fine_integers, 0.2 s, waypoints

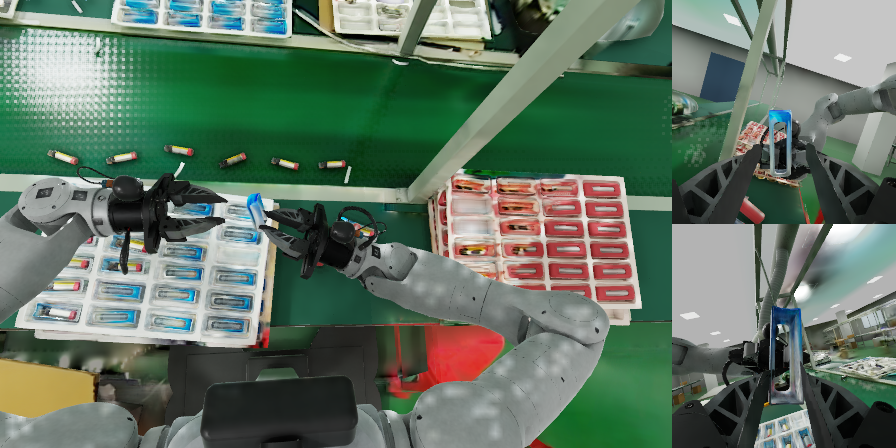R 330 22 279, 29 90 32, 94 -20 -27, 27. L 342 94 306, 0 -99 12, -95 4 31, 43. Camera 132 2 971, 26 -14 -95, -4 -99 14
33017,2159,27872,-12094,-6372,-13609,2686,34162,9392,30614,12410,-9030,10145,4260

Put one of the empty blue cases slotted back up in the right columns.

33014,2168,27955,-12058,-6407,-13636,1372,34191,8795,30736,12408,-9065,10169,4408
